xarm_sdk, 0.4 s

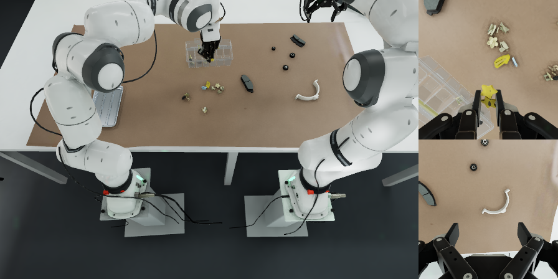R 520 -410 337, -6 -6 -100, -3 -100 6, 87. L 511 20 158, 0 -1 -100, -78 62 -1, 20. Camera -302 3 987, 43 2 -90, 1 -100 -2
right.set_servo_cartesian([519.8, -409.7, 337.0, 176.5, 3.6, -2.1])
right.set_gripper_position(844)
left.set_servo_cartesian([510.7, 19.7, 158.0, -179.6, -0.7, -128.4])
left.set_gripper_position(198)

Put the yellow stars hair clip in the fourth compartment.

right.set_servo_cartesian([519.8, -409.7, 337.1, 176.5, 3.6, -2.1])
right.set_gripper_position(850)
left.set_servo_cartesian([571.7, 10.1, 133.8, -180.1, -0.1, -149.3])
left.set_gripper_position(3)
